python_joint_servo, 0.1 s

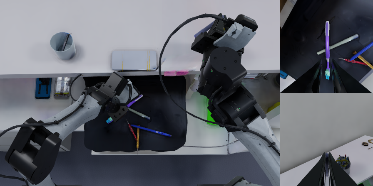R joints 34 80 91 -13 47 19, 394 -190 501, 97 -22 -2, -22 -93 -31, 9. L joints -35 106 68 -35 5 15, 314 74 60, 19 -23 -95, -78 -63 0, 26. Camera -2 10 1049, 36 -1 -93, 0 -100 1
right.servo_j([0.602, 1.398, 1.586, -0.218, 0.824, 0.335])
right.gripper.move(0.009)
left.servo_j([-0.612, 1.853, 1.182, -0.608, 0.079, 0.270])
left.gripper.move(0.026)

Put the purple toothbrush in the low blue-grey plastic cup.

right.servo_j([0.541, 1.367, 1.477, -0.101, 0.926, 0.091])
right.gripper.move(0.003)
left.servo_j([-0.606, 1.906, 1.137, -0.533, 0.099, 0.235])
